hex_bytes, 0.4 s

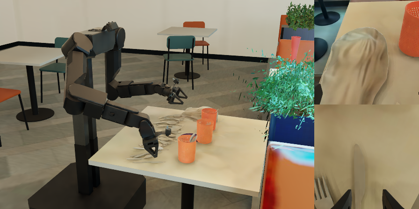R -10 781 1470, 29 96 0, 6 -1 -100, 31. L 162 716 2045, 88 38 -28, -31 2 -95, 99. Camera 833, 0 34 94, 100 0 0

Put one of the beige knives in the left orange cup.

7E37818E480E807808B1F80080080080080080002E
